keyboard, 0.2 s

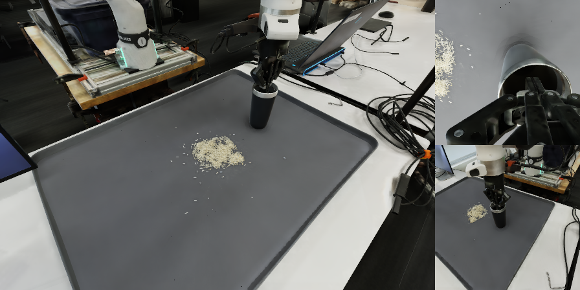R 144 335 546, 0 100 0, 73 0 68, 3. Camera 463, 1 72 69, 100 -2 0

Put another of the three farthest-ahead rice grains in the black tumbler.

> x3
